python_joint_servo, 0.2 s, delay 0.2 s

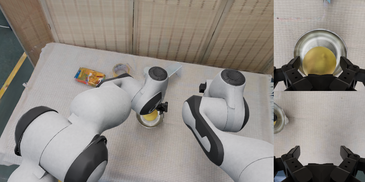R joints 1 -21 -2 -149 0 128 -43, 406 -256 244, 0 1 -100, -5 -100 0, 85. L joints -25 19 -6 -123 4 141 -77, 485 -51 118, 0 1 -100, -5 -100 -1, 85. Camera 27 -3 1116, 49 2 -87, 8 -100 2
right.servo_j([0.018, -0.363, -0.036, -2.598, -0.008, 2.231, -0.752])
right.gripper.move(0.085)
left.servo_j([-0.442, 0.323, -0.112, -2.142, 0.063, 2.460, -1.336])
left.gripper.move(0.085)

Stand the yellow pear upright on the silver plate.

left.servo_j([-0.439, 0.208, -0.119, -2.111, 0.039, 2.314, -1.320])
